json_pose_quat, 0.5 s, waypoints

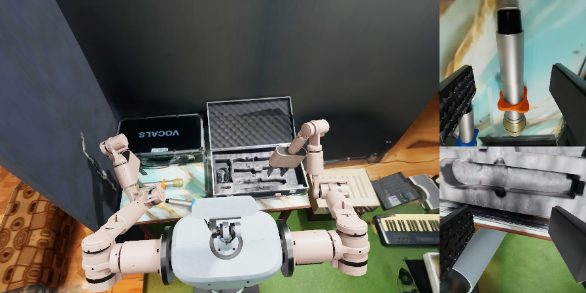R 428 -272 169, -8 28 -96, 6 -96 -28, 64. L 480 411 86, 0 -26 -97, 100 -1 1, 62. Camera -193 8 1347, 56 -1 -83, -5 -100 -3
{"right": {"position": [0.428, -0.272, 0.169], "rotation": [0.141, -0.989, -0.038, 0.035], "gripper": 0.064}, "left": {"position": [0.480, 0.411, 0.086], "rotation": [0.094, 0.705, 0.697, -0.089], "gripper": 0.062}}

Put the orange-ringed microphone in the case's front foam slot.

{"right": {"position": [0.428, -0.276, 0.167], "rotation": [0.136, -0.989, -0.035, 0.035], "gripper": 0.063}, "left": {"position": [0.479, 0.407, 0.048], "rotation": [0.095, 0.701, 0.701, -0.091]}}
